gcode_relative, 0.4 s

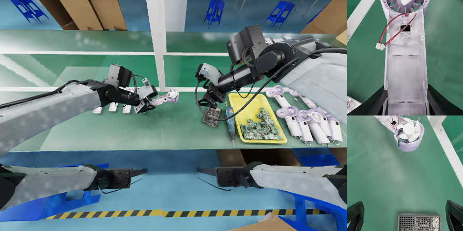R 314 -119 225, 26 47 -84, 92 -39 7, 90. L 335 115 123, 29 -58 -76, -91 -42 -2, 40. Camera 51 12 545, 46 -2 -89, -1 -100 2

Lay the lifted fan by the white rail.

T1 G91 G1 X-13.8 Y-47.3 Z-1.6 A0.8 B0.7 C-13.2 S91.0
T2 G91 G1 X4.0 Y-1.8 Z-19.8 A-0.1 B1.5 C16.3 S35.8
